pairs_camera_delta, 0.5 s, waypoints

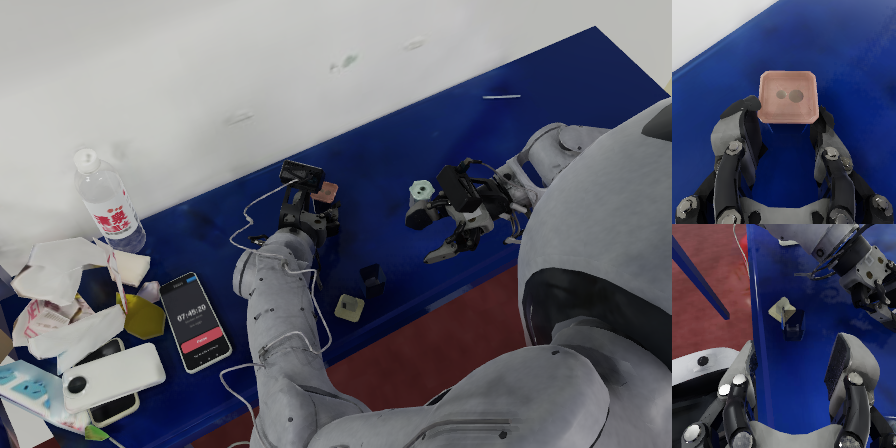R 130 27 891, -85 49 18, -33 -77 54, 67. L -26 -35 1044, 28 -49 83, 95 23 -19, 42. Camera 868, 0 -56 -83

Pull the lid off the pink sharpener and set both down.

R: position x=+2 y=-8 z=-1 rotation rx=+6.3 ry=-5.4 rz=+1.0 grip=+1 | L: position x=+9 y=-8 z=-27 rotation rx=-4.1 ry=+6.0 rz=-2.3 grip=-42
